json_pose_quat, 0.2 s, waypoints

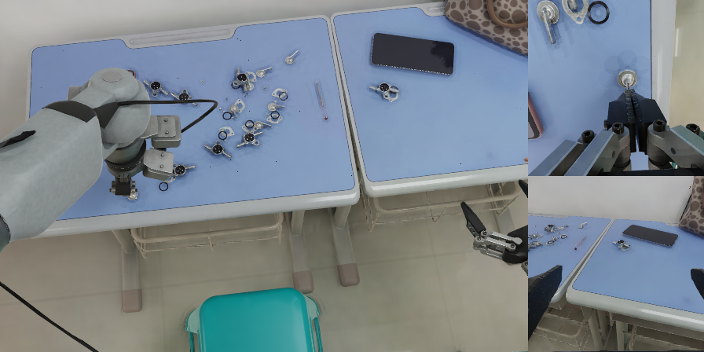R 417 -335 164, 93 24 -29, 24 -97 -4, 100. L 551 237 37, 1 17 -98, -100 7 0, 1. Camera 103 58 1095, 39 -6 -92, -14 -99 0
{"right": {"position": [0.417, -0.335, 0.164], "rotation": [0.087, -0.797, -0.086, -0.591], "gripper": 0.100}, "left": {"position": [0.551, 0.237, 0.037], "rotation": [0.063, -0.678, 0.730, 0.059], "gripper": 0.001}}

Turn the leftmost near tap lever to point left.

{"left": {"position": [0.550, 0.237, 0.030], "rotation": [0.063, -0.694, 0.714, 0.061], "gripper": 0.000}}
